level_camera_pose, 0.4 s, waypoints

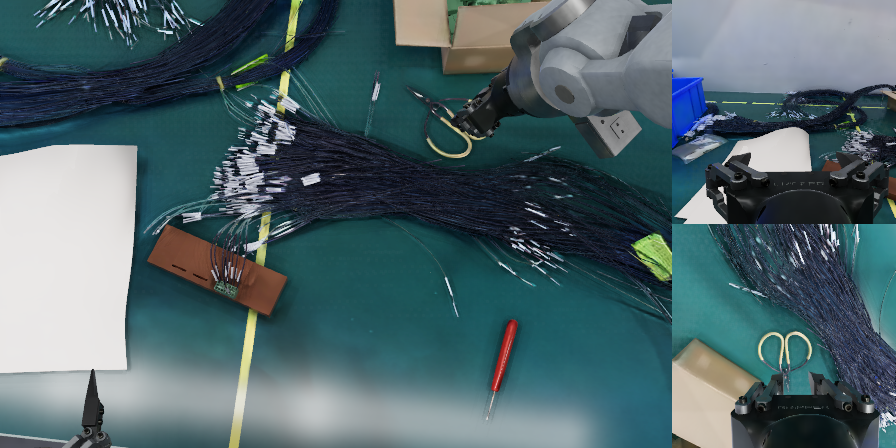R 151 888 411, -24 94 25, -72 0 -70, 30. L -284 803 104, -5 28 96, 100 1 5, 102. Camera 970, 0 95 30, 100 0 0
R538722353476594525428500430030 L429701276495528596600501505102

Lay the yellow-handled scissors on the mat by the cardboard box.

done
